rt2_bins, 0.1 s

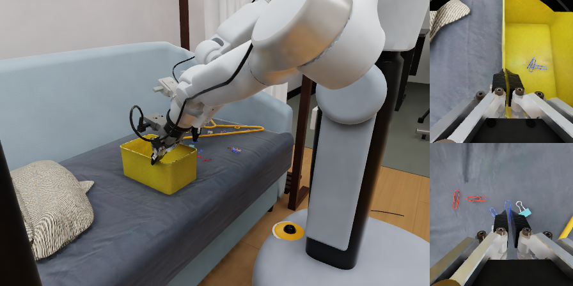R 505 33 46, 6 20 -98, 96 -28 0, 6. L 430 307 88, 59 -1 -81, -2 -100 0, 3. Camera -156 846 484, 53 -75 -40, -82 -58 0

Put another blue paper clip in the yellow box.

0 126 134 138 131 126 128 255 128 128 128 128 128 128 255
